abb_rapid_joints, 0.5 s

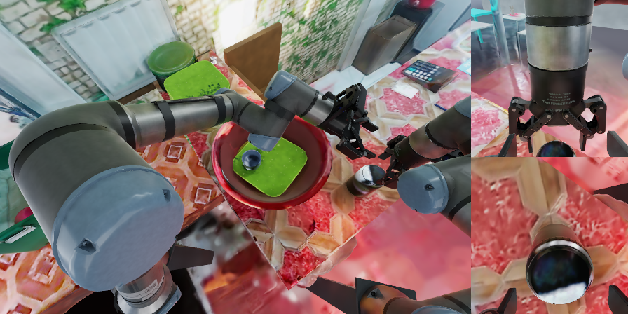R joints -65 -78 -128 -60 94 124, 391 -334 352, 2 9 -100, -99 17 0, 87. L joints -120 -116 -99 -20 31 50, 405 -260 478, -16 -89 -42, -98 17 0, 87. Camera 72 3 962, 43 18 -88, 20 -97 -10
T_ROB_R: MoveAbsJ [-65.4,-78.3,-128.5,-60.2,94.1,124.2], vmax, fine, tool0;
T_ROB_R: g_MoveTo 87.2;
T_ROB_L: MoveAbsJ [-119.6,-116.0,-98.8,-19.7,31.4,49.7], vmax, fine, tool0;
T_ROB_L: g_MoveTo 86.9;

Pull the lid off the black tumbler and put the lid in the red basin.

T_ROB_R: MoveAbsJ [-65.6,-82.0,-132.3,-52.7,94.1,124.0], vmax, fine, tool0;
T_ROB_R: g_MoveTo 87.4;
T_ROB_L: g_MoveTo 87.6;
